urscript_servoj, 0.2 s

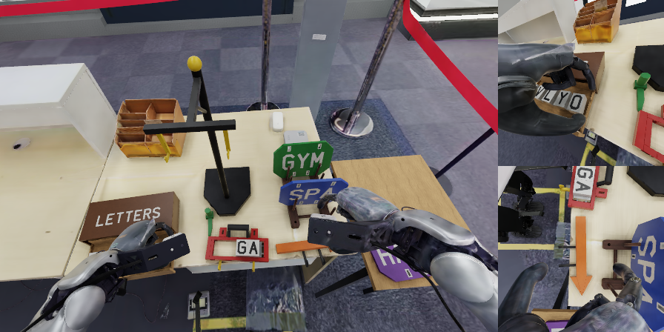R joints -27 -38 38 -103 16 27 22, 395 -198 170, 0 32 -95, 100 6 2, 77, tips 72 59 133, 64 161 132, 38 110 68, 21 117 74, -1 120 70. L joints -11 10 -20 -87 -45 -26 15, 397 181 66, 2 -40 -92, -99 -14 4, 46, tips 54 -91 137, 45 -156 139, 17 -115 74, -1 -124 83, -22 -128 77. Camera 227 -36 638, 58 0 -82, -4 -100 -3
servoj([-0.4629, -0.6614, 0.6647, -1.8036, 0.2738, 0.4795, 0.3757]) # right
rq_move(67) # right
set_thumb([0.072, 0.059, 0.133]) # right
set_index([0.064, 0.161, 0.132]) # right
set_middle([0.038, 0.110, 0.068]) # right
set_ring([0.021, 0.117, 0.074]) # right
set_little([-0.001, 0.120, 0.070]) # right
servoj([-0.1911, 0.1759, -0.3483, -1.5228, -0.7835, -0.4570, 0.2641]) # left
rq_move(142) # left
set_thumb([0.054, -0.091, 0.137]) # left
set_index([0.045, -0.156, 0.139]) # left
set_middle([0.017, -0.115, 0.074]) # left
set_ring([-0.001, -0.124, 0.083]) # left
set_little([-0.022, -0.128, 0.077]) # left

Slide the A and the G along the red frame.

rq_move(63) # right
set_thumb([0.072, 0.060, 0.133]) # right
set_index([0.064, 0.162, 0.132]) # right
servoj([-0.2023, 0.1490, -0.3650, -1.4996, -0.7908, -0.4373, 0.2599]) # left
rq_move(138) # left
